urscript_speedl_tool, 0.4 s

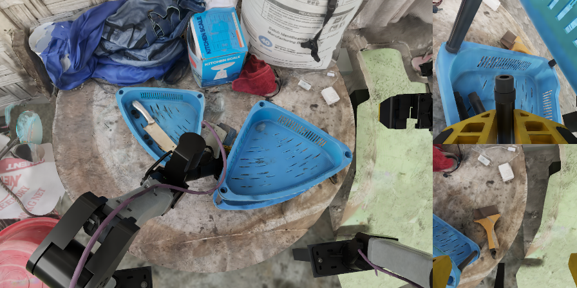R 424 530 265, -3 89 46, 100 0 8, 94. L 109 737 226, 86 38 34, 51 -59 -62, 12. Camera 832, 6 94 33, 100 -7 0

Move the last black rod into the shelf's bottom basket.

speedl(in_tool([0.000, 0.000, 0.000, 0.00, 0.00, 0.00]), a=5) # right
rq_move(0) # right
speedl(in_tool([-0.001, -0.001, 0.000, 0.00, 0.00, -0.01]), a=5) # left
rq_move(240) # left
